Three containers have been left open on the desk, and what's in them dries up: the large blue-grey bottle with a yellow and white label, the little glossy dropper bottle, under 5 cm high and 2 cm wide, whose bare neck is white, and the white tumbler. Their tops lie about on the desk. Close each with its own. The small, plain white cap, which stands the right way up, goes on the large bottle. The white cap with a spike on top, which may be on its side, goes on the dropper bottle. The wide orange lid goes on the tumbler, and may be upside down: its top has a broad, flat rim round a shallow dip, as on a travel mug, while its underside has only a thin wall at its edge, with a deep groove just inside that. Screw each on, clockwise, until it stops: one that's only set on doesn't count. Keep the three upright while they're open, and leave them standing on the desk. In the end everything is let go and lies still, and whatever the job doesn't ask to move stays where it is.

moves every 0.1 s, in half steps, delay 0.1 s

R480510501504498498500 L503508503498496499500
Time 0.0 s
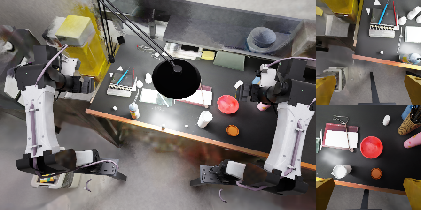C562 R599648341504587550600501490094 L421649353504588547600499494094

R459518502508494497500 L505518504494494498500
R413536499518490494500 L509540508488486495493
R383544491528488492500 L514556515484478494493
R365558481534488495495 L517568517482472493490
R367566480537492497495 L517572517482468493493
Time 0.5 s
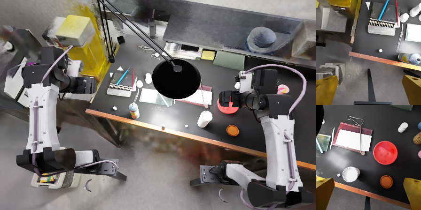C562 R581656343498580560600499506093 L423656354504591542600496499087

R371570484537496500495 L518572516481464494491
R374570486538498501500 L518574516481462494494
R376566493538500501500 L517576517481462494491
R379560499539502504500 L517576514481462494493
R380558504536504505495 L518576513481462494491
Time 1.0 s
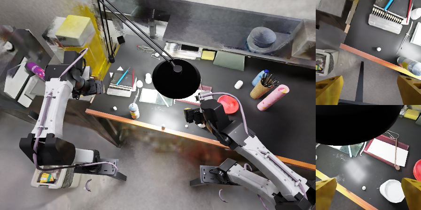C562 R545672339480561577596498526088 L428671357501596529598493519073

R378564506533506502495 L519576514483460496494
R374564505530504502495 L521580516483460496491
R373562506528502501500 L522582514483458496493
R370558507527498499500 L522586511481458497490
R367558504527494499500 L523586510481458497493
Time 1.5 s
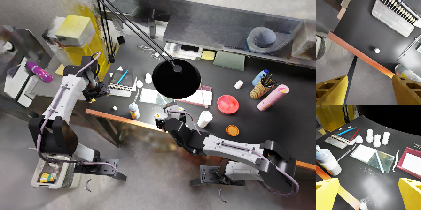C562 R511685340469540586594500534081 L432687360500599517591493540058

R366560505527488502495 L525590511481456497491
R362556507530482508495 L528592511481456497494
R387568511529480509495 L526590509483456498492
R411586511526478507500 L528586508483458498494
R444578507520480501500 L521566503486464498494
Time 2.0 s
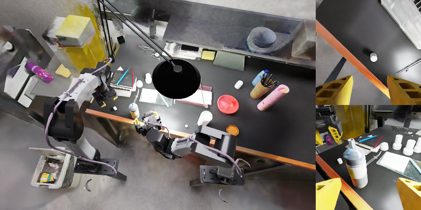C562 R485701341456519588589503545074 L438706363499600504579498562045

R461560506517484499500 L518550500490472496500
R473522503511490499500 L513526498494482498500
R478500504507494501500 L511514499497490497500
R483488507 L508508499
R486486507 L507508498
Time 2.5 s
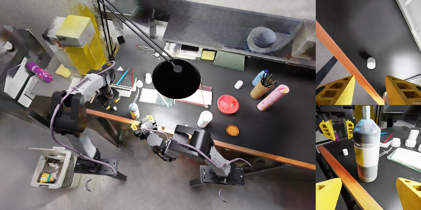C562 R480712340448513585585499552074 L439712364499600499569502572041

R488490508 L507508498
R488490508 L507508498
R492494506 L507506498
R498498506 L504506498
L501504498
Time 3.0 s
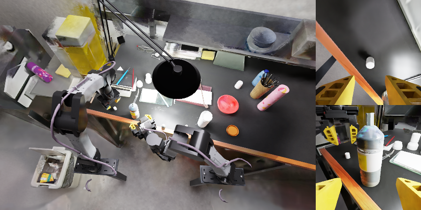C562 R478711341447511584585500553074 L440713363500600498569501573041

hold
hold
hold
hold
hold
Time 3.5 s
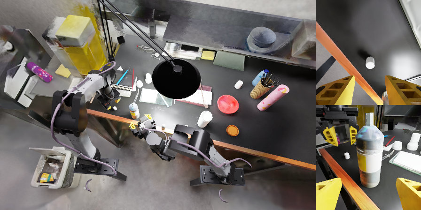C562 R478711341448511584585500553074 L440714363500600498569502573041

hold
R496500507 L500506500
R491502516504500501500 L500512500
R481506531507500504500 L501526498
R479512537507500504500 L503534497
R484512528507498501500 L501528496
R483508522507498501495 L500522494
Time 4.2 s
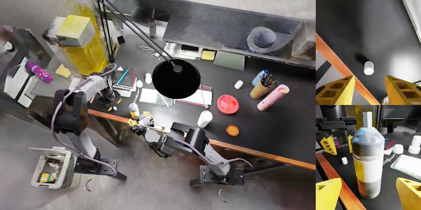C562 R475712347448506585586501552074 L441718364500600499569501573041

R483506520504498501495 L501518498
R484506518504498501500 L501518498
R488504516 L500518497
R491504513504498501500 L500514497
R490504512 L501512498
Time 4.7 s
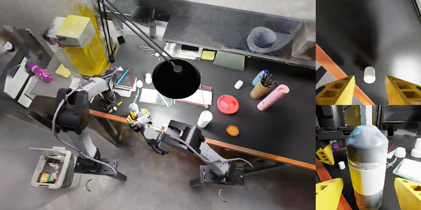C562 R473712351448502586586501552069 L441722363500600498569501572041

R490506512503498500500 L501510498
R490506512503498500500 L500510500
R492504509 L498508499
R496504505 L500506500
hold
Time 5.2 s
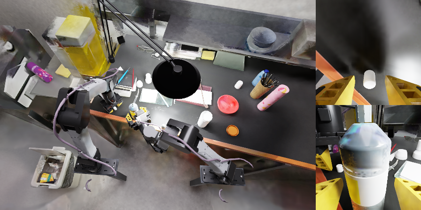C562 R471713354448500585585501552069 L441724363500600498569501572041

hold
hold
hold
R498502499500500500467 L500500500500500500468
R498502499500500500467 L500500500502500501468
R500500500500500500485 L500500500502500501485
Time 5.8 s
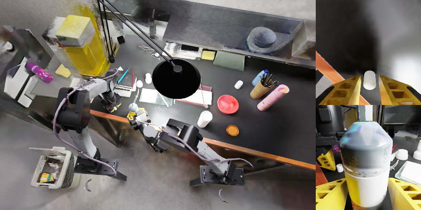C562 R471713354448500585585501552049 L441724363500600498569501573019

R500500500500500500492 L498498499500500500494
R498500499500500500492 L498498499500500500494
R500500500500500500491 L498498499500500500494
L498490499
L498480499
L510448498502496501490
L521418497502490501490
L547374509511482499490
L565344519520472499490
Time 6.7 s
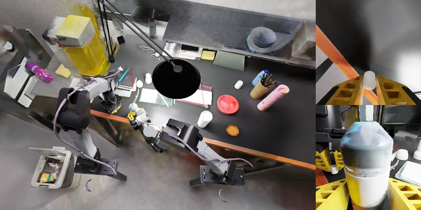C562 R471713354447500585585501553046 L443720358498600490567508573015

L580332514523464498490
L585334505520458499490
L593356493518456497490
L597374486518456497490
L583420484514460496490
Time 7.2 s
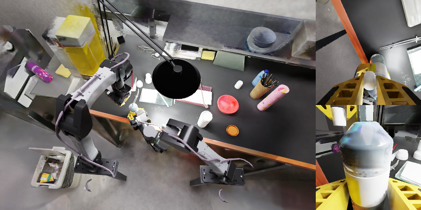C562 R471713354447500585585501553046 L461692356498600494554506584015

L566456488511466496490
L532486493507474498490
L514496502504484498490
L503496505504490498490
L499496504503494500490
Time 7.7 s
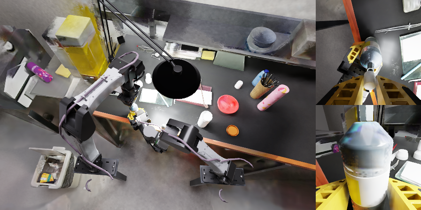C562 R471713354447500585585501553046 L471687353499600497541503591015

L497496503
L497496503
L497496503
L497496503
L497496503
L499496502
L499496502
L499496502
L499496502
L499496502
L499496502
L499496502
L499496502
L500496503
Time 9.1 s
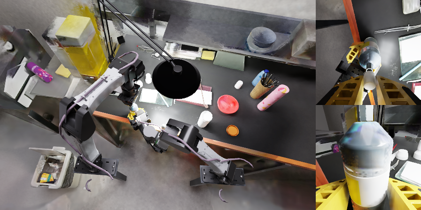C562 R471713354447500585585501553046 L471687353499600498539502592015

hold
L502496501
L502496501
L502496501
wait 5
L503504497501500498490
L504508495
L504508493
L502514489500500500490
L500520487
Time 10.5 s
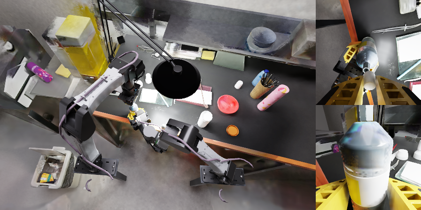C562 R471713354447500585585501553046 L472687354500600500539500592015

L499520486
L497520485
L498514487
L498512487
L499512489
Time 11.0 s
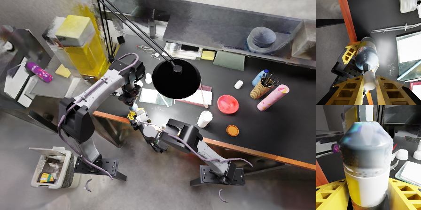C562 R471713354447500585585501553046 L472689354500600501539499592015

L498512487
L498512487
L499512489
L499510492
L500506497
L500502497
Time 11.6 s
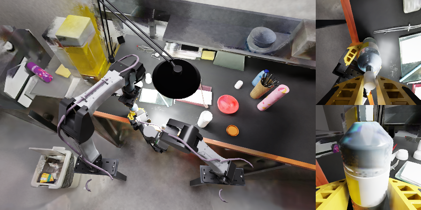C562 R471713354447500585585501553046 L471690353499600500539500592015

L503500497
hold
L503504497
L504514498
L504522498
L504524498
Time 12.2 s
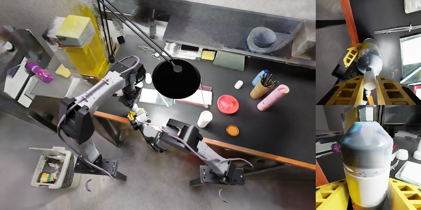C562 R471713354447500585585501553046 L471692353499600500539501592015

L505524497
L505526497
L505528497496540499490
L504528498494580500490
L504528495495612503490
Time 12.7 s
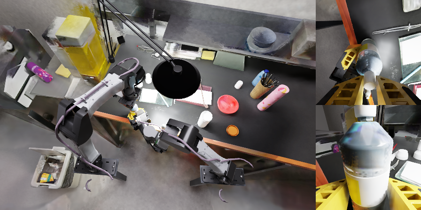C562 R471713354447500585585501553046 L471693353500600503545497589015

L503528497493630505490
L503526497493638505490
L503528497493642505490
L504530495493644505490
L504530495493644505490
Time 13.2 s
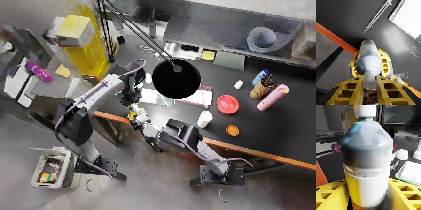C562 R471713354447500585585501553046 L471693353501600504594498534015

L503530497493644508490
L503530497493644508490
L503530497493644508490
L503532497495646506490
L503534497495646506490
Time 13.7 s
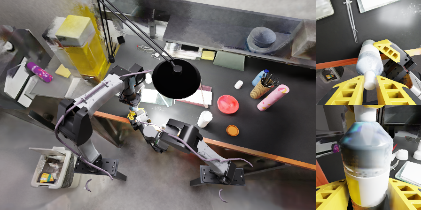C562 R471713354447500585585500553046 L472694353501600504588501453015

L503536497493646508490
L501534496493648508490
L500536497492648509490
L500500500500500500490
L500500500500500500490
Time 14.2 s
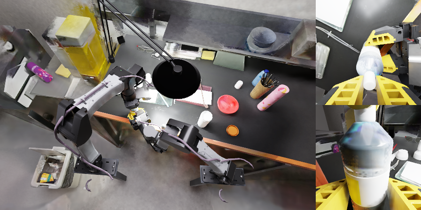C562 R471713354447500585585501553046 L472694353502600505531504405015

L500502500500490500490
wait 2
L501502498493502502490
L500506497489502504490
L503510500492526503490
L503512503492550503490
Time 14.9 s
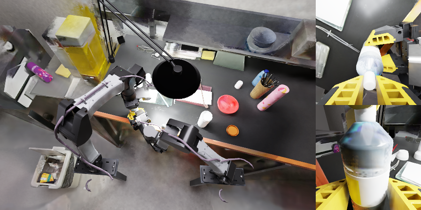C562 R471713354447500585585500553046 L472694353501600504533504406015

L503516503493570502490
L503516503495584503490
L503516503495566503490
L500500500500500500490
L500500500500500500490
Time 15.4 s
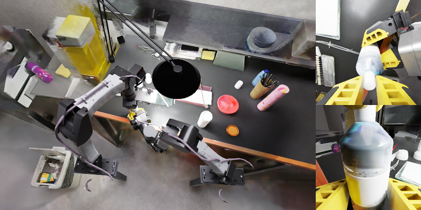C562 R471713354447500585585500553046 L472694353501600504505503400015

hold
hold
hold
R500500497500500500514 L500500500500500500514
R500500497500500500513 L500500500500500500513
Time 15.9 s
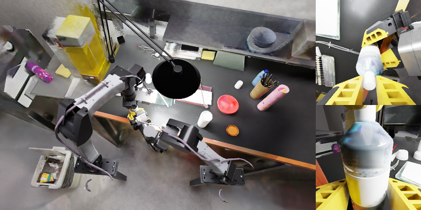C562 R471713354447500585585500553047 L472694353501600504505504400016

R501500498500500500508 L500500500500500500509
hold
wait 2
R508500488498500499500 L500490500
R513498479495500496500 L498480499
R529492457491502495507 L500458500500500500509
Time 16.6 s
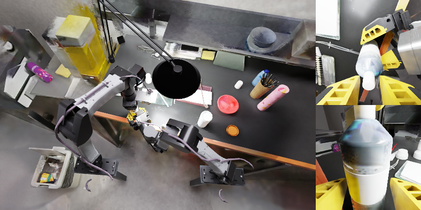C562 R472715354447501585585500553058 L472694353501600503505503400026

R537474436488502495507 L503436503503500497509
R526458414493504499506 L528440492513502491506
R517456407497508500500 L546456474519504484500
R504472400503512500500 L584478440525504477500
R498484398508516499500 L608500419531500471500
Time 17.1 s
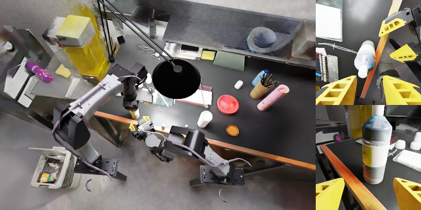C562 R476714338447510584584496554066 L477685349505599509502509400035

R497486412507516501500 L626530416525488468500
R502492428504516501500 L628550428519472469500
R506494450500514500500 L628570452510452467500
R504492461497510500500 L629580467502440464500
R500484466495506503500 L631592486493430459500
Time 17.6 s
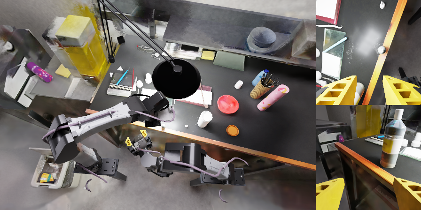C562 R473714320449509586586494551066 L508691334533590530511528405035

R495472466494504510500 L629604495487424457500
R492460464493502515500 L612614502485420450500
R492460464493500515500 L598622506485418447500
R492462472494502513500 L552612508484430460500
R494468479495502512500 L521598510485442471500
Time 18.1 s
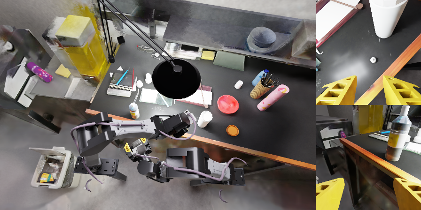C562 R472713313448513585585495552066 L538708332551574544556510418035

R499472489498504511500 L500560513489460485500
R498472493498502511500 L494536513494474495500
R498472496499502510500 L492524509497486500500
R498472496499502510500 L495524506500492503500
R498474496501502508500 L496524505502494504500
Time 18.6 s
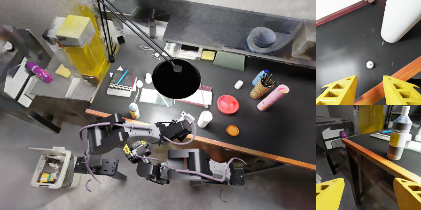C562 R472713311448513585585497553066 L540715333550571550571499430035

R498474496501502508500 L495524503500496506500
R500478497499502507500 L495522503500498506500
R500486500 L497512503
R500494500 L499506502
hold
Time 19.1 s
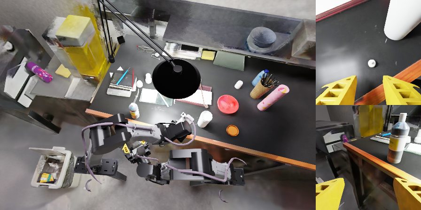C562 R472709311448511585586501552066 L539718333548572551573500431035

hold
hold
hold
hold
hold
hold
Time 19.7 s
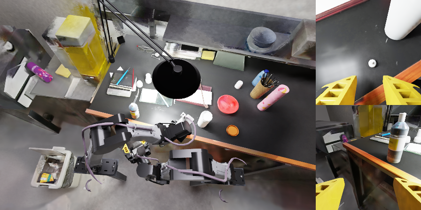C562 R472709311449512585586501552066 L539718333548572551573500432035

L506506505
L511512509
L517518514
L524512515
L531502516
L531492519502502494500
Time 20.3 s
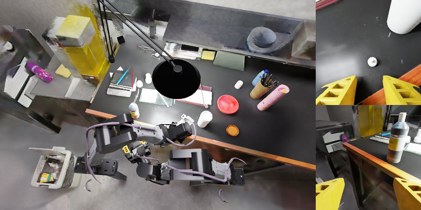C562 R472709311449512585586501552066 L540724333546573550573502431035

L528490519502502494500
L526492519
L523494520
L520498520
L517498517
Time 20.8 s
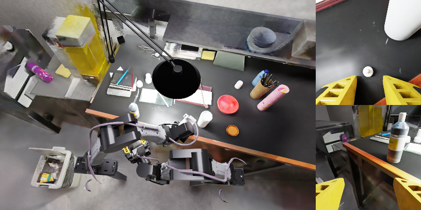C562 R472709311449512585586500552066 L543725335547572551573501431035

L512498513
L509498511
L506498511
L506498511
L505498507
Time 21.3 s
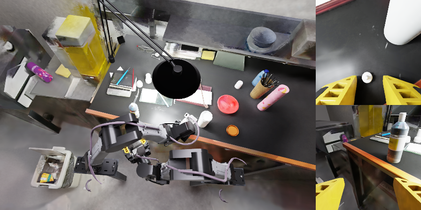C562 R472709311449512585586500552066 L544725336548571551573501431035

L505498504
hold
hold
hold
hold
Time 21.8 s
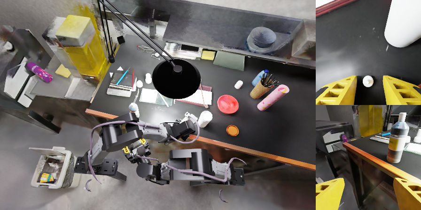C562 R472709311449512585586500552066 L545725337548572551572501431035

L499496502
L497494503
L497494503
L496496502
L496494502500498500472
L496494502500498500472
L496496502502498501488
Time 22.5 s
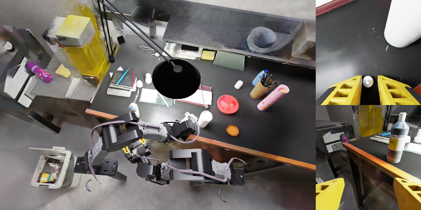C562 R472709311449512585586501552066 L545725337548572550572500431017

L496496502
L497494503501498498495
L496496502501498498495
L496488502
L496480502
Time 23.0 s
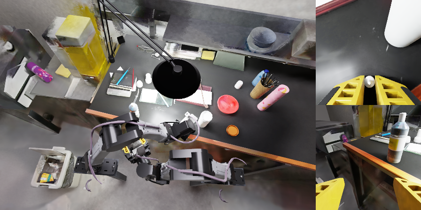C562 R472709311449512585586501552066 L545725337548572550572500431013

L489458509500496500490
L481438518501494498490
L463416540502484494490
L450400555503476487490
L423406558499462483490
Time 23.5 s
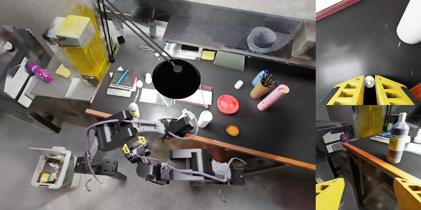C562 R472709311449512585586501552066 L538720340542575551575503434013

L399426553492450482490
L386456537481436479490
L385472522477428472490
L394480509475420465490
L402482500473414461490
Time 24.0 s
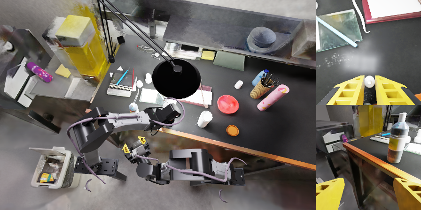C562 R472709311449512585586501552066 L516710349528578556593493464013

L419472496476412458490
L427462495480410456490
L436432503487414460490
L440410509492418464490
L448380526504430471490
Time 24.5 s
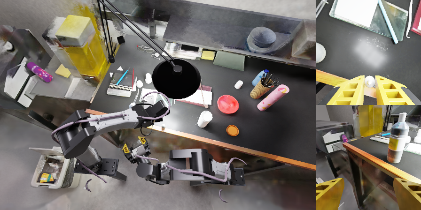C562 R472709311449512585586501552066 L497705346510585552596478518013

L456358541512442476490
L437362557515454489490
L418378564513460500490
L393418572506460511490
L379450575504460517490
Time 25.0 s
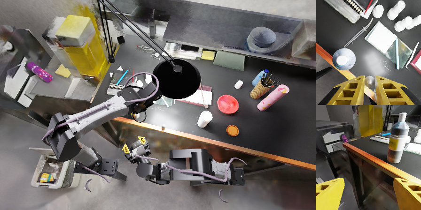C562 R472709311449512585586501552066 L481684354492585552584477550013

L371500573499456520490
L370540567492454522490
L374578557489454522490
L374594547489454519490
L377608539493454520490
